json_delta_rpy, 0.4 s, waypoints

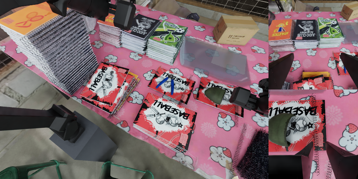R 433 -237 67, 41 3 -91, 7 -100 0, 23. L 354 305 298, 78 -1 -62, 0 -100 1, 86. Camera 34 41 516, 44 28 -85, 52 -85 -1

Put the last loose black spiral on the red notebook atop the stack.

{"right": {"position": {"x": -110.9, "y": -16.8, "z": 1.6}, "rotation": {"roll": 0.5, "pitch": 0.9, "yaw": -8.3}, "grip": 0.27}, "left": {"position": {"x": 0.0, "y": 0.2, "z": 0.1}, "rotation": {"roll": 0.1, "pitch": -0.1, "yaw": 0.0}}}
